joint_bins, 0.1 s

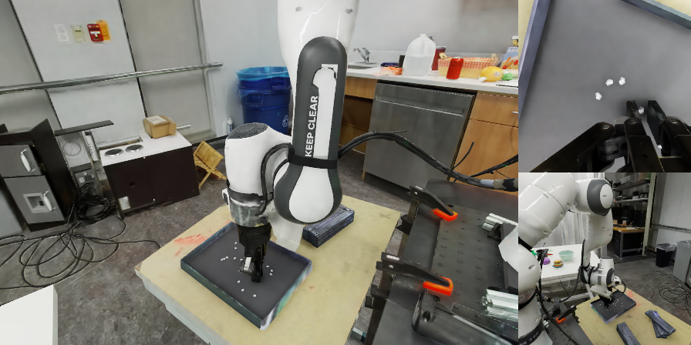R joints 12 47 2 -128 -23 176 17, 456 155 -93, 0 0 -100, -34 94 0, 15. Camera 180 489 398, 54 -70 -47, -81 -59 -4

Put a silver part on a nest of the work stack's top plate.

128 128 128 128 129 128 127 0
